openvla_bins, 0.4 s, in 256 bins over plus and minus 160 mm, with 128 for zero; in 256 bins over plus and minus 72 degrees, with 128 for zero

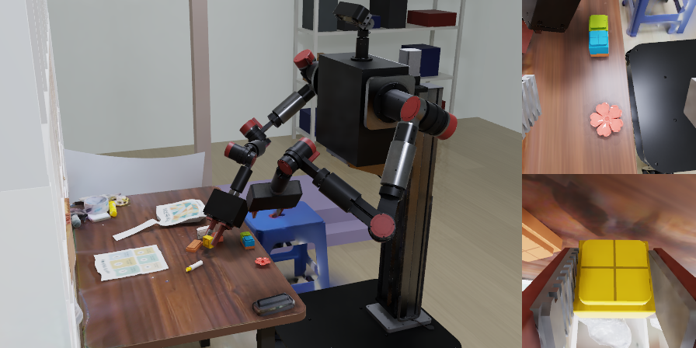R -161 210 1928, -44 88 -18, 73 24 -65, 31. L 16 114 1788, -17 46 87, 97 -8 23, 69. Camera 904, 0 -94 -34

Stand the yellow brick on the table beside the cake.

141 91 115 126 141 121 71 128 128 128 128 128 128 250
